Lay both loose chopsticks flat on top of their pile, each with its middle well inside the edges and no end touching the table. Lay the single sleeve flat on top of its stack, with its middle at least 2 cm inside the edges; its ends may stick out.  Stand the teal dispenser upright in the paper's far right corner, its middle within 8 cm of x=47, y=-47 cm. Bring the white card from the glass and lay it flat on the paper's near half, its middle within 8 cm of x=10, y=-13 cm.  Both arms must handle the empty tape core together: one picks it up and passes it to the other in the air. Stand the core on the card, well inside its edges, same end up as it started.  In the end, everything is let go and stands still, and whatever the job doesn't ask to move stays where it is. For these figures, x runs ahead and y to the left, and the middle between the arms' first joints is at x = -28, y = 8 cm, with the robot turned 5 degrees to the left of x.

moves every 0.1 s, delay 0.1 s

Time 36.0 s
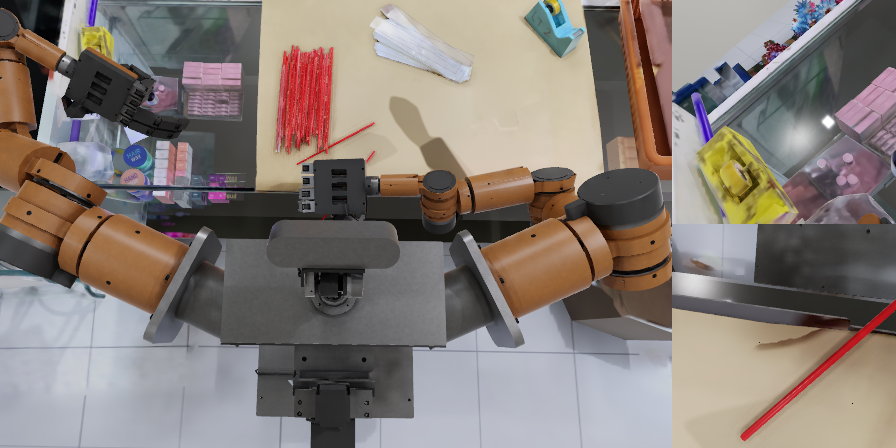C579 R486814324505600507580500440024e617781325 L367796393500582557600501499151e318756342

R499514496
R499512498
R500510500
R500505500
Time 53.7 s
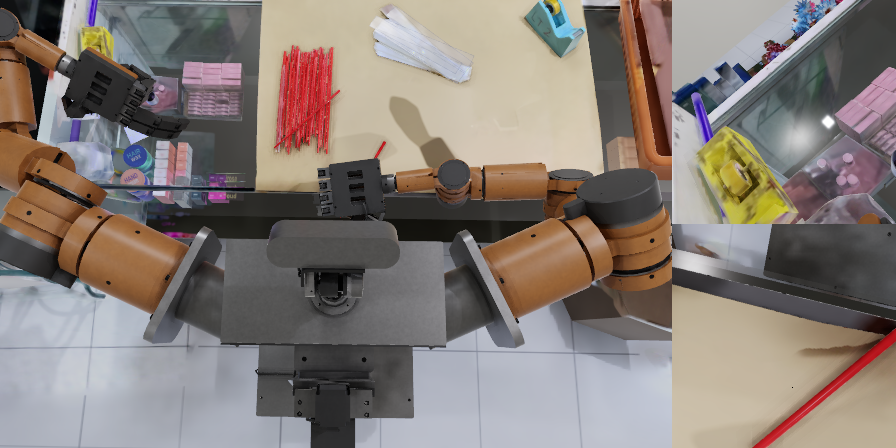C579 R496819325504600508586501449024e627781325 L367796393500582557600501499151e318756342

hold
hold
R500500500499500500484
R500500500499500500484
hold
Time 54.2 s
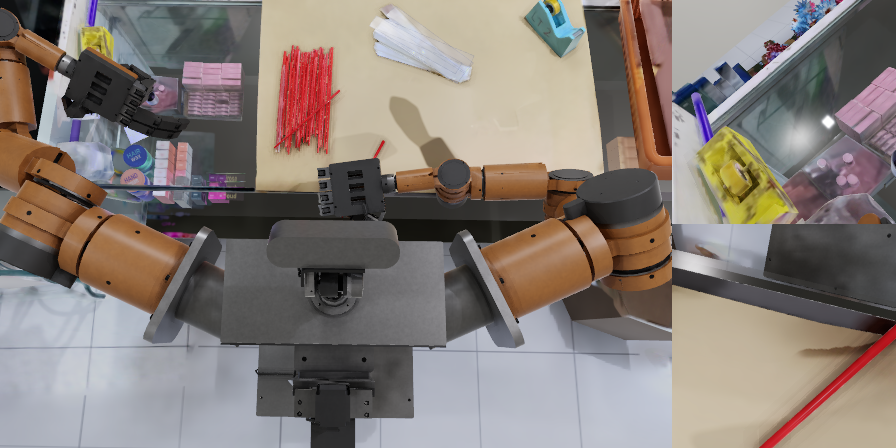C579 R496820325504600507586500449005e627781325 L367796393500582557600501499151e318756342

hold
hold
hold
hold
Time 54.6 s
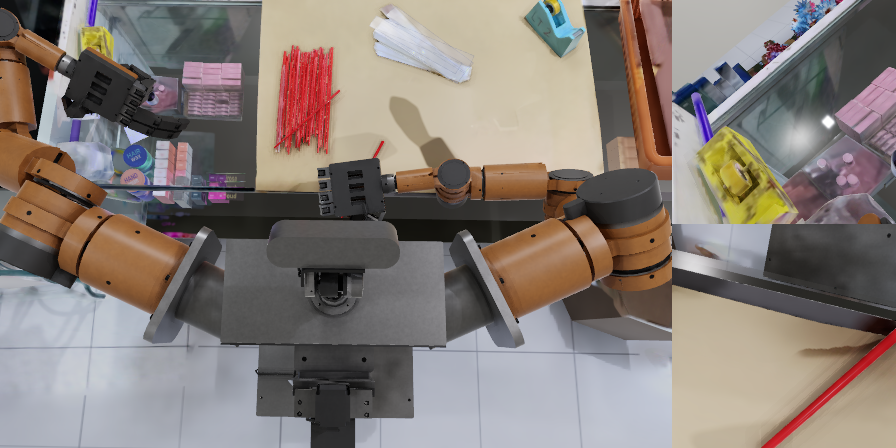C579 R496819325504600507586500449005e627781325 L367796393500582557600501499151e318756342

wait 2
R500495500
R500489500
R500488501
R500488501
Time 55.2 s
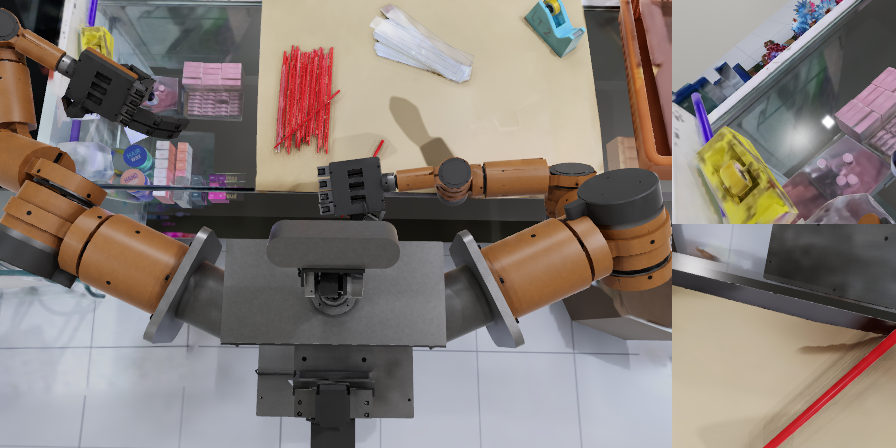C579 R496816325504600507586500449005e627779328 L367796393500582557600501499151e318756342

R501493501
hold
hold
hold
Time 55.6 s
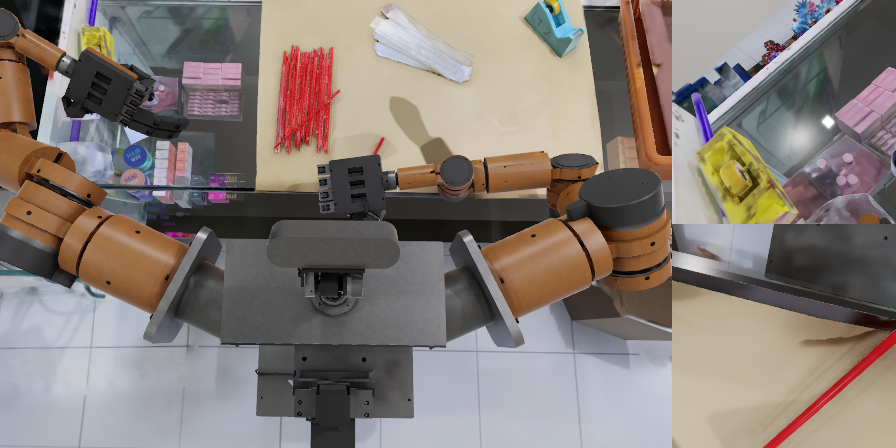C579 R496814325504600507586500449005e627776332 L367796393500582557600501499151e318756342

R498496505
R496491511
R489488523500501502500
R482486534499502504500
R474490537497504507500
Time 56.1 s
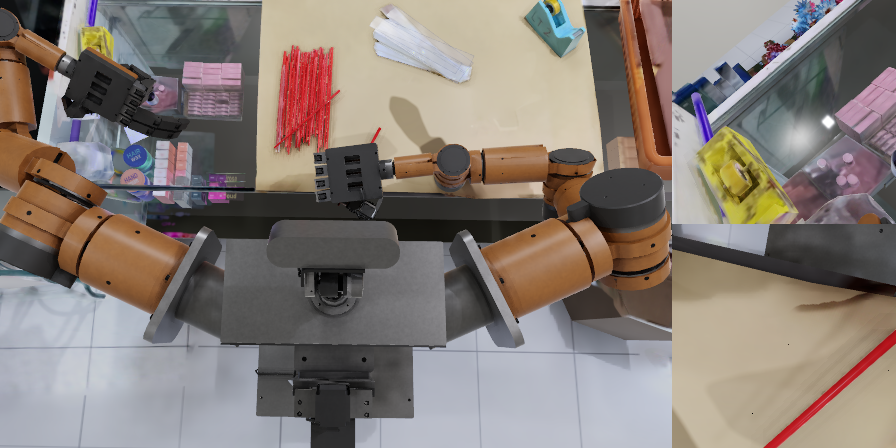C579 R493810333502600507585502448005e624775333 L367796393500582557600501499151e318756342

R469496539496506509500
R468498537496507507500
R468497537497506505500
R468497538498506503500
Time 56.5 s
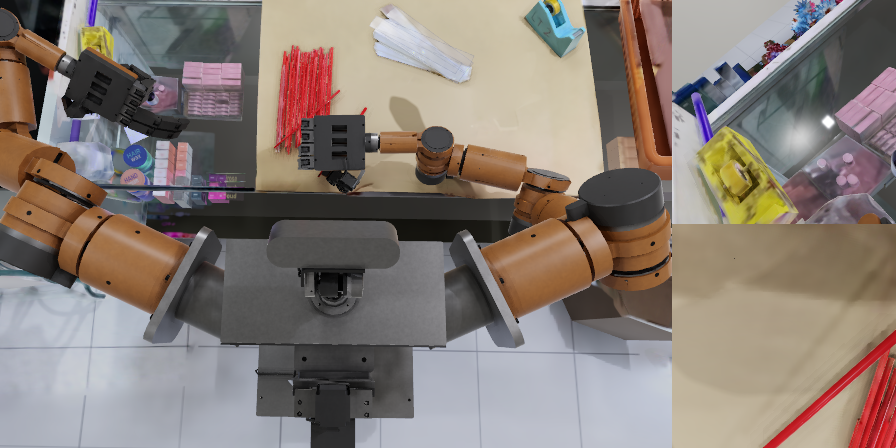C579 R480808351492600504580509441005e610781326 L367796393500582557600501499151e318756342

R468497538499506501500
R469497538500506498500
R469497539501506496500
R469496539502506493500
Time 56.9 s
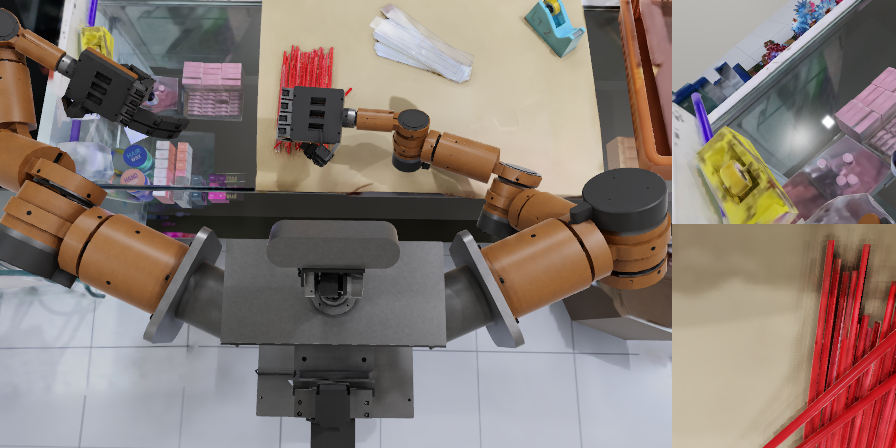C579 R469808367492600503574508434005e595777328 L367796393500582557600501499151e318756342

R469495539502507491500
R477502528502504493500
R484512523501504493500e463456507
R491514518502503495500e470468500
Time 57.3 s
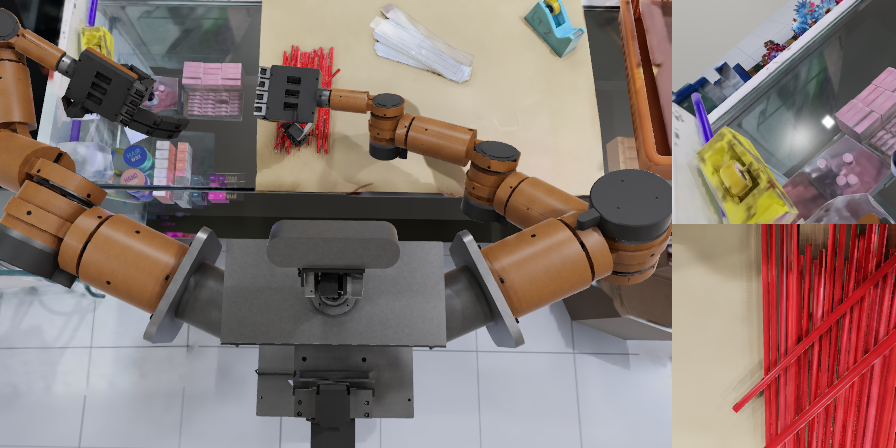C579 R457808381503600504570501428005e577761334 L367796393500582557600501499151e318756342

R496515516503503497500e476480494
R499509512503502499500e486490495
R501503505
hold
